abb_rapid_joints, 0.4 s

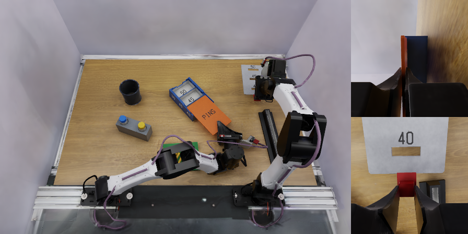R joints -7 100 74 -29 -1 -3, 421 -347 109, 57 -3 -82, -6 -100 0, 22. L joints -75 157 102 56 -73 90, 308 -175 53, 100 -4 -1, -1 0 -100, 4. Camera -172 17 979, 49 1 -87, 0 -100 -1
T_ROB_R: MoveAbsJ [-6.6,99.8,74.3,-29.5,-1.3,-2.7], vmax, fine, tool0;
T_ROB_R: g_MoveTo 22.0;
T_ROB_L: MoveAbsJ [-74.8,157.5,101.9,56.0,-73.0,89.8], vmax, fine, tool0;
T_ROB_L: g_MoveTo 4.0;

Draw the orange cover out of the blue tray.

T_ROB_R: g_MoveTo 0.5;
T_ROB_L: MoveAbsJ [-70.5,144.3,93.0,49.7,-75.5,90.2], vmax, fine, tool0;
T_ROB_L: g_MoveTo 0.0;
